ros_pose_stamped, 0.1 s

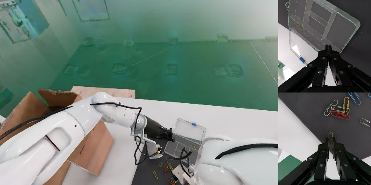R 273 -107 28, -10 -11 -99, 76 -65 0, 7. L 506 12 36, 19 -55 -81, -14 81 -57, 0. Camera 225 20 713, 60 25 -76, 26 -96 -12
right_pose: {position: {x: 0.2731, y: -0.1072, z: 0.0280}, orientation: {x: 0.907, y: 0.415, z: -0.066, w: 0.029}}
right_gripper: {position: 0.0068}
left_pose: {position: {x: 0.5063, y: 0.0122, z: 0.0357}, orientation: {x: -0.097, y: 0.948, z: -0.296, w: 0.069}}
left_gripper: {position: 0.0000}

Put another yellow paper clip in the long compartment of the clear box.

right_pose: {position: {x: 0.2738, y: -0.1078, z: 0.0454}, orientation: {x: 0.907, y: 0.413, z: -0.072, w: 0.026}}
right_gripper: {position: 0.0000}
left_pose: {position: {x: 0.5062, y: 0.0122, z: 0.0360}, orientation: {x: -0.097, y: 0.948, z: -0.295, w: 0.069}}
